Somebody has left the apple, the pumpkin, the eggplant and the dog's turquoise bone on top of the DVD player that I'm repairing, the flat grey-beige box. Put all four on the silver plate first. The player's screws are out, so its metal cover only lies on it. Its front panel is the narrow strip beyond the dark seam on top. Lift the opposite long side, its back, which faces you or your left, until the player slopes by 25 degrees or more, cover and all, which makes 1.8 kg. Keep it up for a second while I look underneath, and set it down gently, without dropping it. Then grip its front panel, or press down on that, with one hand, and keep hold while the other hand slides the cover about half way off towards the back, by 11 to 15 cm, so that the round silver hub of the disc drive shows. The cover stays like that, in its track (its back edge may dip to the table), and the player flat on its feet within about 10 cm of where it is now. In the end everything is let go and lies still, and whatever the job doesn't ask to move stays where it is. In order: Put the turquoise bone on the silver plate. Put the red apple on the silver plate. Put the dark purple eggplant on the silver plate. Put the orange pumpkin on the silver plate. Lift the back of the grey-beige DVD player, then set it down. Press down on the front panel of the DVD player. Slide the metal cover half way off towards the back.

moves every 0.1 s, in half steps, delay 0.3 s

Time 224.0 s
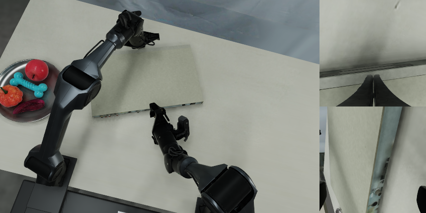C570 R520720321474556578518583447099 L506718392515596525598482510000

R498504521500496500460 L500512500
R496506528500496502460 L500520500496496501500
R495502532502496502473 L500526500494496501500
R493502532502498502486 L500530500492496502500
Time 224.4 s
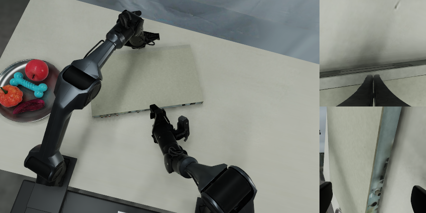C570 R520721322474557578519582446067 L506719392514596525598483510000

R493504534 L500530498493496504500
R493506532 L499532494491496504500
R490508531 L496536493491498504500
R490510527 L493540487489498505500
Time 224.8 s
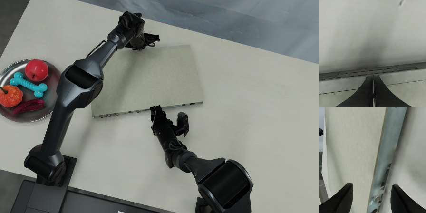C570 R519722326473557578520582447040 L506723392513597522598484512000

R491510525 L490548482487498507500
R494510520 L486562474483500508500
R494508520 L482576467480500511500
R496502517 L483574469482500510500
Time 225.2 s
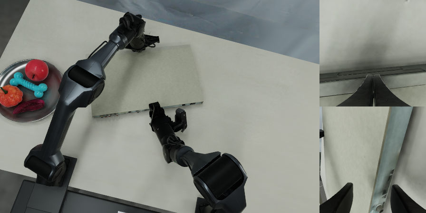C570 R518725329473557577520582446040 L506725392512597520598485513000

R495492515505500503500 L485572470482498510500
R497488515507500505500 L485572470482498510500
R497486515507500505500 L483572471482498510500
R497486513507500503500 L484572473484498510500
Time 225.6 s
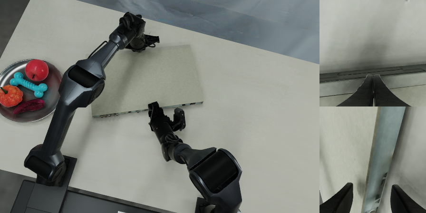C570 R518728330473559576520581445040 L506725392512597520598485513000

R499486513 L484572473484498510500
R498490511 L483572471484498510500
R498492509 L481572469482498510500
R499494504 L479572472482498510500
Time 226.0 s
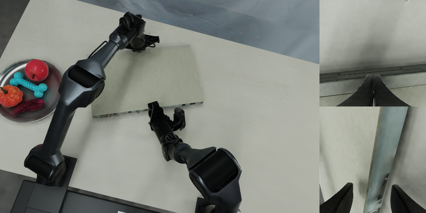C570 R518727331472558577519582446040 L506725392512597520598485513000

L479572472482498510500
L481572469482498510500
L483572469482498510500
R500500498500498500460 L483572469482498510500
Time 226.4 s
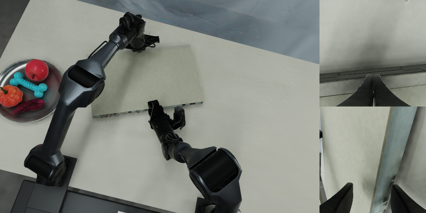C570 R518726332472556578519583447040 L506725392512597520598485513000

R500500500500500500460 L483572469482498510500
R500500500500500500475 L481572469482498510500
R498500502500500500491 L481572469482498510500
R500502502500500500492 L483572469482498510500
R500502502500500500492 L483572469482500510500
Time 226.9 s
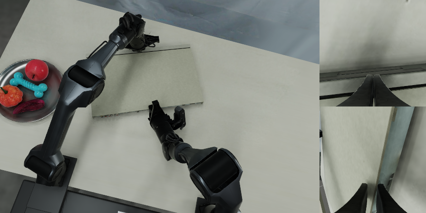C570 R518726331472556578519583447009 L506725392512597520598485514000

L483572469482498510500
R502504483 L481572469482498510500
R507504466 L481572469482498510500
R509508441 L481572469482498510500
R515510421 L481572469482498510500
R517512410 L482572467482498510500
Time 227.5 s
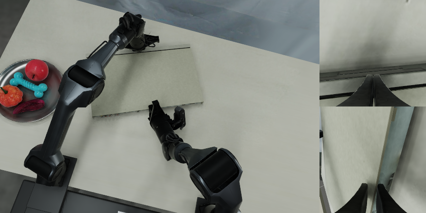C570 R518726330471555578518584448009 L506725392512597520598485514000

R518512406495498497492 L482572467482498510500
R518512406493498497492 L481572469482498510500
R520514405493500497492 L481572469480498511500
R520514405493500497492 L481572469480498511500
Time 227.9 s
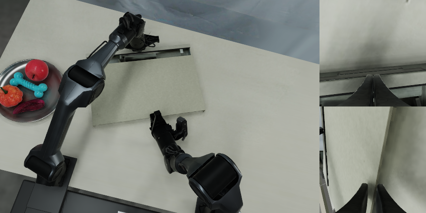C570 R520726320471554579518584449008 L506725392512597520598485514000

R520514407495500495492 L481572469482498510500
R517514420495498497492 L483572471482500510500
R517516431493498495492 L483572471481500508500
R514514454493498495493 L483572469482500510500
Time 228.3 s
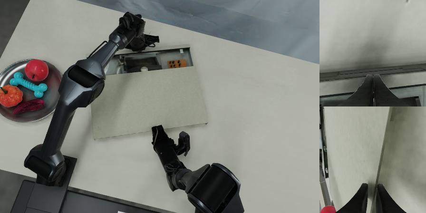C570 R521726307471553580517585449008 L506725392512597520598485514000

R512514469493498495493 L485572470482500510500
R509514477493498495493 L485572469482498510500
R510514479493498495493 L483572469482498510500
R510514479493498495493 L483572471481498508500
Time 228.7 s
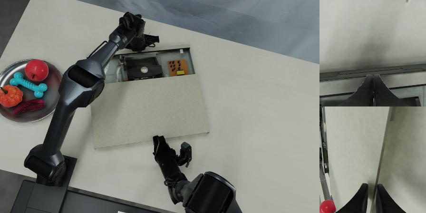C570 R522726301471553580517585450008 L506725392512597520598485514000

R510514479493498495493 L483572471482498510500
R508514482493498495493 L483572471482500510500
R507514486495500495493 L483572471482500510500
R506512490495500495493 L483572471482498510500
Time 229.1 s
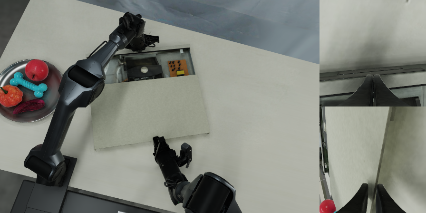C570 R523726300471553580517585450008 L506725392512597520598485514000

R505510493 L483572471481500508500
R505510495 L483572471481500508500
R505510495 L485572470482500510500
R505508495 L485572469482498510500
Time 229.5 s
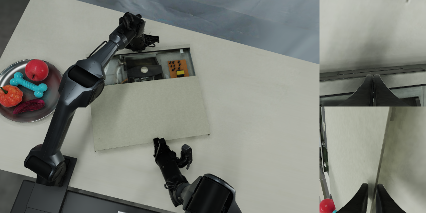C570 R523726300471553580517585450008 L506725392512597520598485514000

R505508495 L485572469481498508500
R505508495 L483572471481500508500
R505508497 L483572471482500510500
R503508497 L485572469482500510500
R503508497 L485572469482500510500
R503506497 L485572470481500508500
R503506497 L483572471482500510500
R503492497498500498518 L485572469482500510500
R503478497498500498518 L485572469481498508500
R500470502501502504513 L489554478487498507500
R488452519513504513500 L493538487491500504500
R487440517518506518500 L498512492496500501500
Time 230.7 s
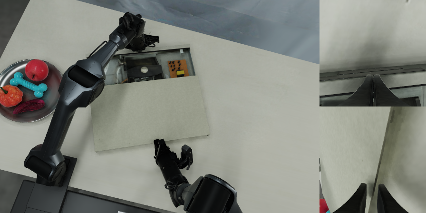C570 R525730296473562574525578443023 L506725392512597520598485514000

R487432513521508520500 L502486500502500498500
R488420509521508520500 L502470498503500497500
R492416508521510520500 L499454496505500497500
R492404512521510520500 L496438491507500494500
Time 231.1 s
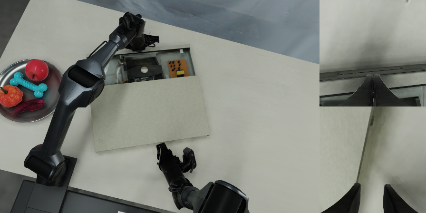C570 R526729292474565571528576441024 L506725392512597520598485514000

R491396516520510518500 L493432485507500494500
R491384523518510516500 L489434476505500497500
R492376526518512516500 L485438470
R490396531518512516500 L489458478
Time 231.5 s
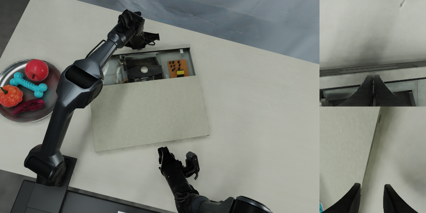C570 R528721288472564572528577442024 L505718391513596523598483513000

R497424531518514515500 L493476487
R499444533517516513500 L496492493
R500448535518516515500 L496498493
R498448535518516515500 L496498493
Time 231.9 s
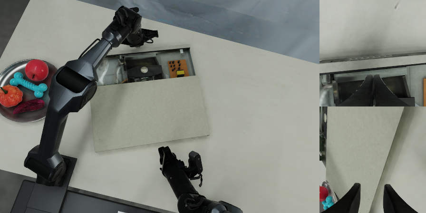C570 R527712287470564571528577443024 L504710389514596525598482513000

R498448535518516515500 L497496495
R501456533517516513500 L499496496
R508468527514514507500 L500496498
R511478520511510504500
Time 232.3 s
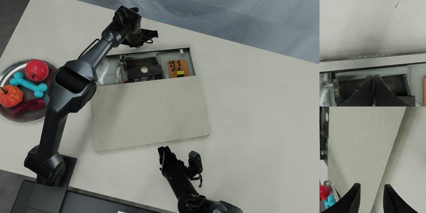C570 R525710288469562572525579444024 L503710388514596525598482513000

R507486513508506500500
R505494505
R502498502
hold
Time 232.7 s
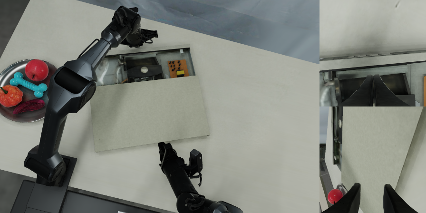C570 R526706291471557577519582447024 L503710388514596525598482513000

hold
hold
hold
hold
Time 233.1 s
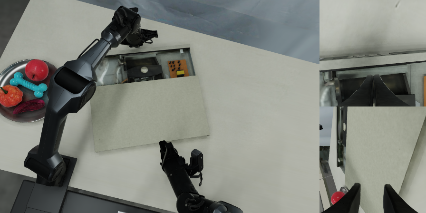C570 R526706292472555578519583448024 L503710388514596525598482513000

hold
hold
hold
hold
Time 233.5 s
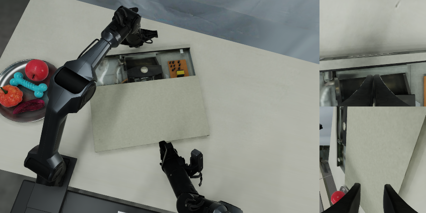C570 R526706291472555578519583448024 L503710388514596525598482513000

hold
hold
hold
hold
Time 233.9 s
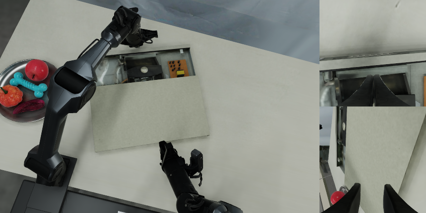C570 R526706291472556578519583448024 L503710388514596525598482513000

done
